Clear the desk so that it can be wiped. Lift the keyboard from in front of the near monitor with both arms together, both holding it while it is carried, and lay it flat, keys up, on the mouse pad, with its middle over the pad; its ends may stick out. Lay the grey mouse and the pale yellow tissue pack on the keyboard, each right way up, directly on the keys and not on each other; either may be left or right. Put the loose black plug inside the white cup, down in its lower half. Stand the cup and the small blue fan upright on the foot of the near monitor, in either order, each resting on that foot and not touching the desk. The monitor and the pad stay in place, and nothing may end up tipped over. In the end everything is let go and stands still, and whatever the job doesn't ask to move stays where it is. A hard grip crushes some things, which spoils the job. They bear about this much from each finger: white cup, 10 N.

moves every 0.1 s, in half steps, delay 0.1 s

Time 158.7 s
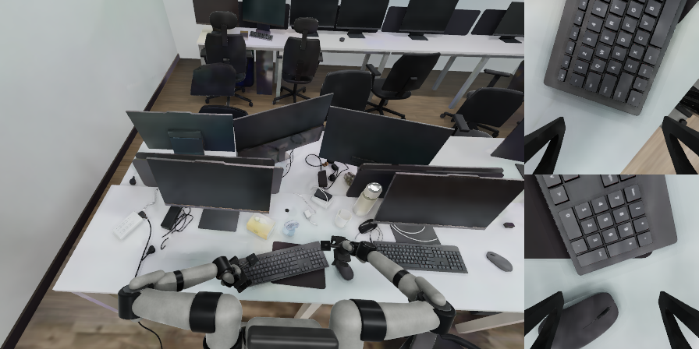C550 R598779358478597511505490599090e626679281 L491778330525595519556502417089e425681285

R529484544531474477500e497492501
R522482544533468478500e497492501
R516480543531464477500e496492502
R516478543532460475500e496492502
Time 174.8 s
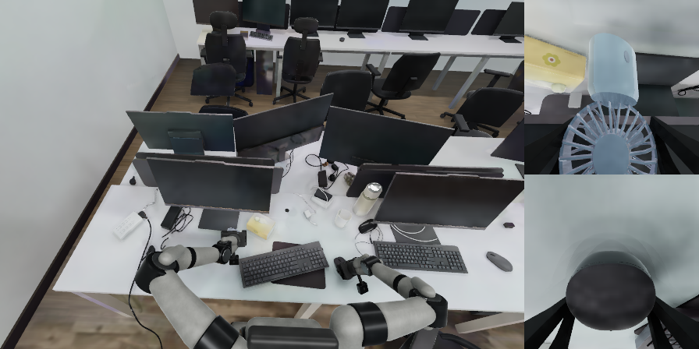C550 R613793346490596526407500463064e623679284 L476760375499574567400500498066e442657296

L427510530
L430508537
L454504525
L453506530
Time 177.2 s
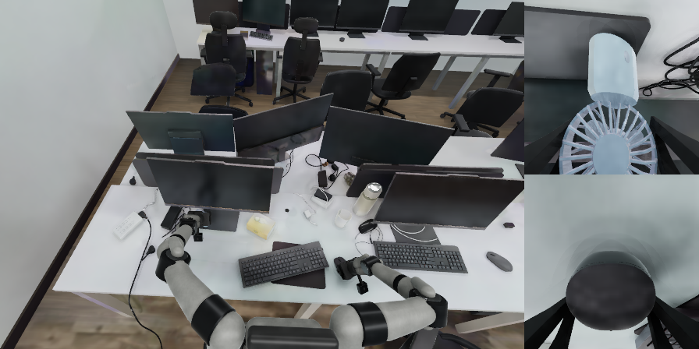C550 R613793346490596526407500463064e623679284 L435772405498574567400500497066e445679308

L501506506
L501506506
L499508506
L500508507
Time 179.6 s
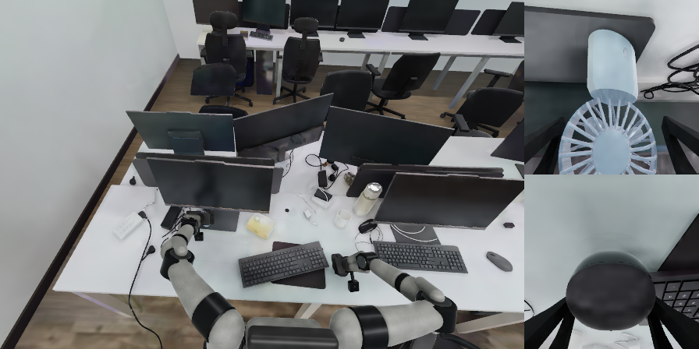C550 R606784347496596526401500486064e623673280 L435774406499574567400500498088e446682310

R465494518502522501500 L497478479
R472494515502514501500 L485480486
R478496512502510501500 L487480487e478482479
R481498512502510501500 L494482482e477482476
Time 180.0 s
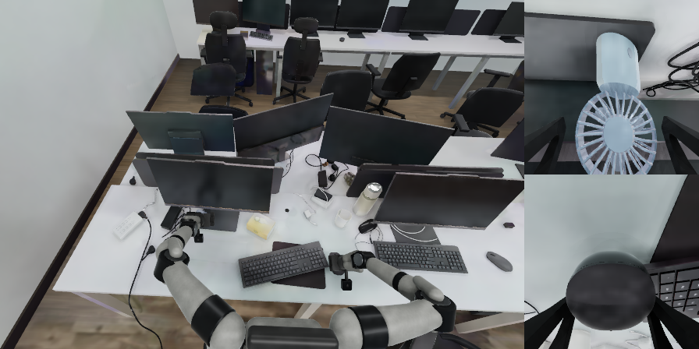C550 R602784348501597526400501500064e623673281 L436771403500574567400501499088e443677306

R478498512503512502500 L494482475
R475496513503512502500 L486482473
R477496511502512501500 L489478477
R479498511502512501500 L491474480
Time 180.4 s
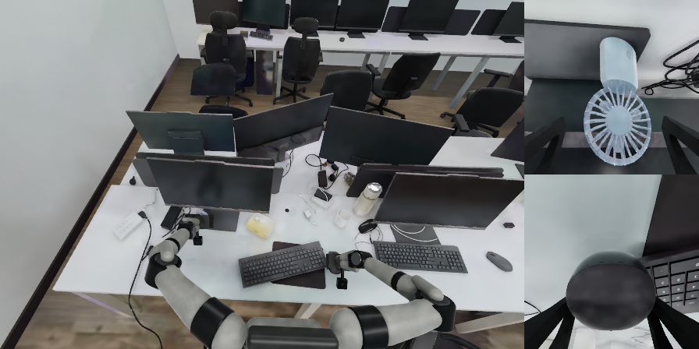C550 R599783349503596527400501509064e623673281 L436768398500574567400501500088e439673302

R482498510502506501500 L494484487
R481500507502506501500 L499484490
R480500509502510501500 L506480490
R476500509501512503500 L510476487
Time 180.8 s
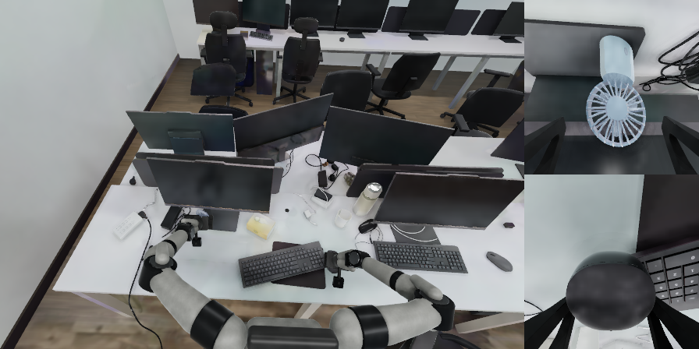C550 R597783350505596527401501514064e623673282 L437765395500574567400500499088e438670300

R476500509499512502500 L507472488
R476500509502512501500 L507476485
R475500510502510501500 L508476486
R482502506501506503500 L504484490
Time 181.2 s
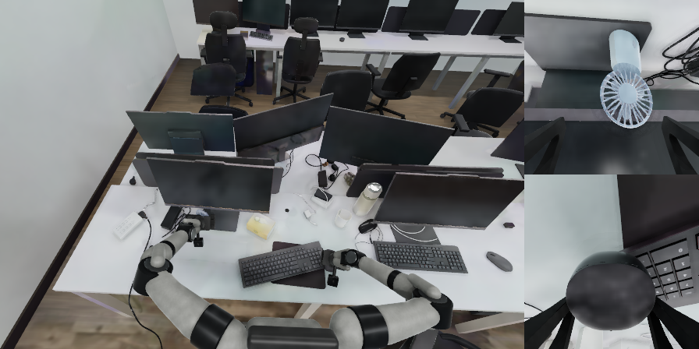C550 R594783351507596527403501523064e623674283 L440760393500574568400501499088e437666297

R482502506501508503500 L506486494500496500495
R481500507502510501500 L512488496497496501495
R476498509500510500500 L521484497497498501493
R476498509501510503500 L522480499
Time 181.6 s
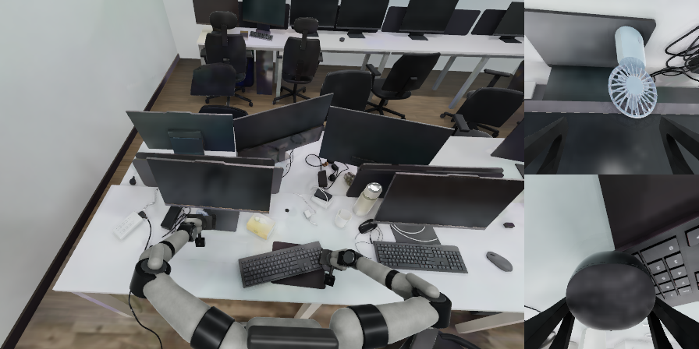C550 R592783351509596526405501530064e622675284 L443757392500574567400500499083e437663295

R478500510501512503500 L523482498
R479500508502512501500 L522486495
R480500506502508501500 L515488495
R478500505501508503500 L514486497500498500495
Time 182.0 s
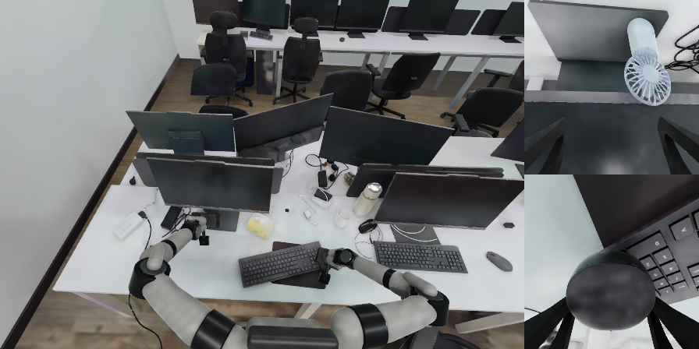C550 R589783352511596526407501537063e622676285 L448753392500574568400501499081e438661294

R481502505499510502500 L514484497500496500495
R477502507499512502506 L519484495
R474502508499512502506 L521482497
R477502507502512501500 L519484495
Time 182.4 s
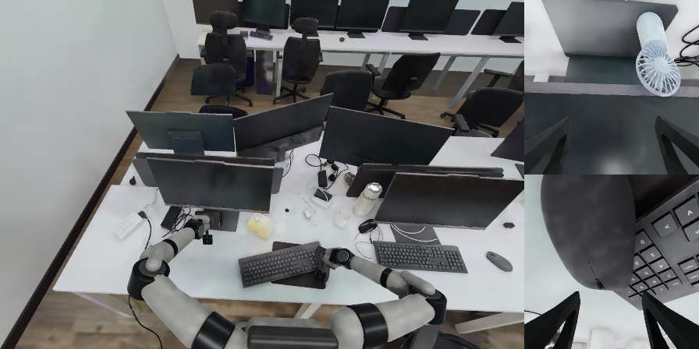C550 R587783353513596524411501545056e622677286 L453750392500573568400501499076e438659293

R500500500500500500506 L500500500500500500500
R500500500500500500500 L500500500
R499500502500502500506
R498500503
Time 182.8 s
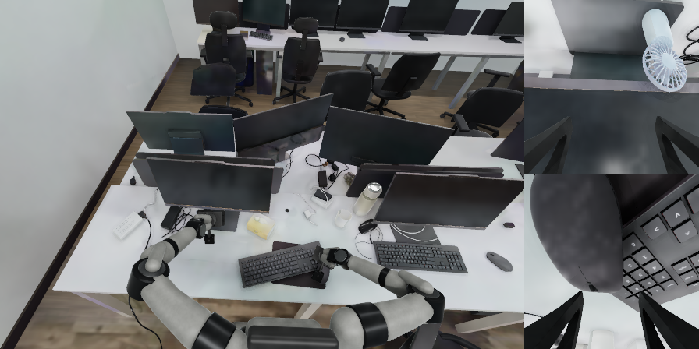C550 R586783354514596524411501546051e622677286 L454749392500573568400501499076e438658293

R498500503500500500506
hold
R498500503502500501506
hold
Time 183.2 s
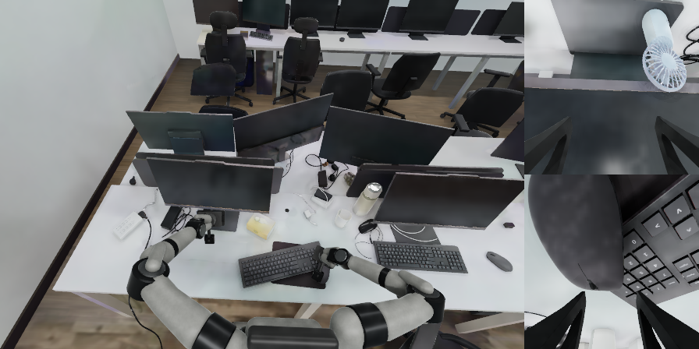C550 R586783354514596524411501546047e622677286 L454749392500573568400501499076e438658293

R496500502502500501506
R497500501
R499500502500500500506
hold
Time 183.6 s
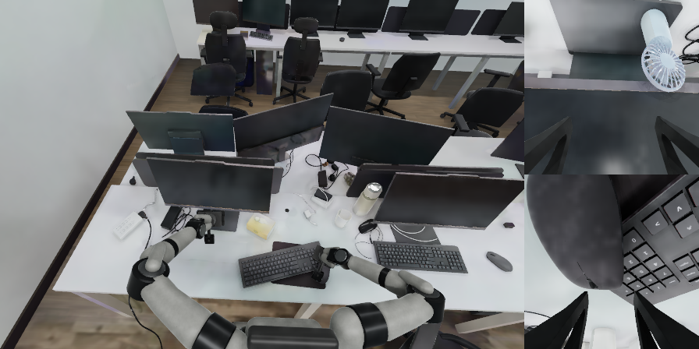C550 R586783354514596525412501547042e622677286 L454749392500573568400501499076e438658293

R497500501500500500506
hold
R500500500500500500506
hold
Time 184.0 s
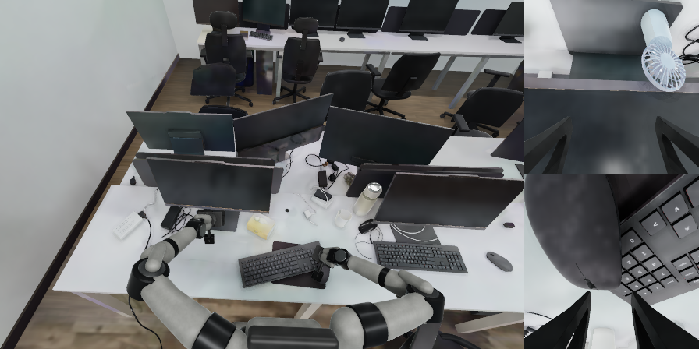C550 R586783354514596525412501547037e621677286 L454749392500573568400501499076e438658293

R500500500500500500506
hold
R500500500500500500506
hold
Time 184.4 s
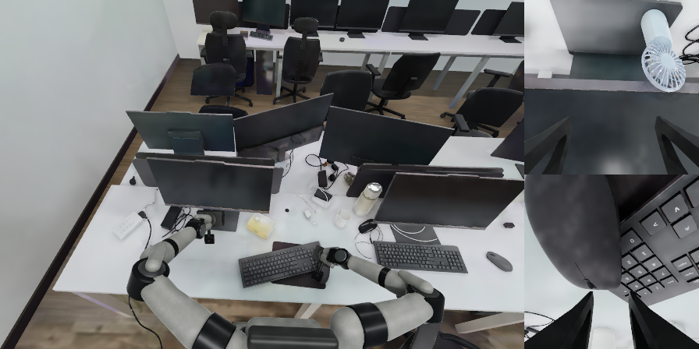C550 R586783354514596525412501547032e621677286 L454749392500573568400501499076e438658293

R500500500500500500506
hold
R500500500500500500506
hold
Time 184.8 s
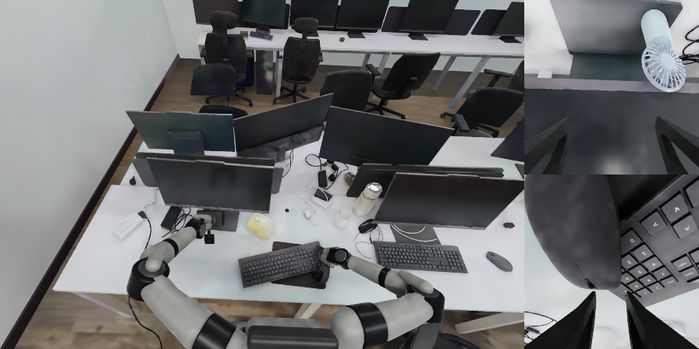C550 R586783354514596525412501547028e621677286 L454749392500573568400501499076e438658293

R500500500500500500506
hold
R500500500500500500506
hold
